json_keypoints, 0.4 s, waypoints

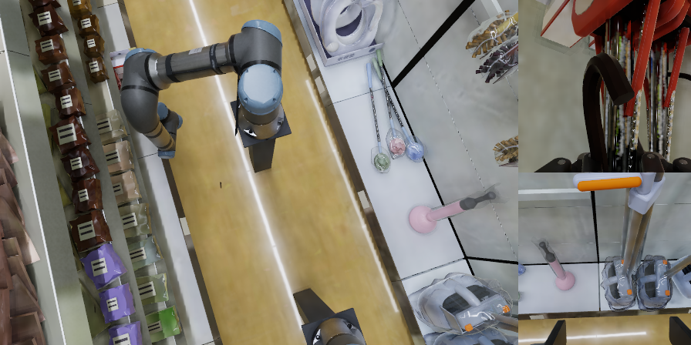R 373 -426 1067, 46 -2 -89, -2 -100 1, 88. L -601 750 244, -78 43 -46, 56 13 -82, 26. Camera -118 2 1645, 6 18 -98, 95 -30 0
{"right": {"points": [318.2, -423.9, 1174.1, 374.2, -372.1, 1066.9, 372.3, -479.7, 1068.0]}, "left": {"points": [-507.7, 698.5, 299.3, -588.1, 752.9, 225.2, -613.8, 746.9, 262.8]}}

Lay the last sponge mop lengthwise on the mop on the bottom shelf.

{"right": {"points": [318.2, -423.9, 1174.1, 374.3, -372.1, 1067.0, 372.3, -479.7, 1068.0]}, "left": {"points": [-528.1, 698.8, 290.9, -615.5, 751.6, 227.1, -626.8, 749.0, 243.4]}}
